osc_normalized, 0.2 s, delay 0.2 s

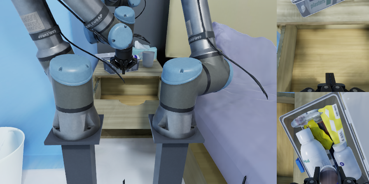R 635 8 137, -2 -4 -100, 99 10 -3, 30. L 359 10 82, 50 0 -86, 0 -100 0, 0. Camera -564 15 376, 91 -8 -40, -7 -100 4

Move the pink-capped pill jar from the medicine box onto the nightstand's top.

[-0.050, -0.119, -0.006, 0.000, 0.000, 0.000, 0.99, 0.000, 0.000, 0.000, 0.000, 0.000, 0.000, 1.00]
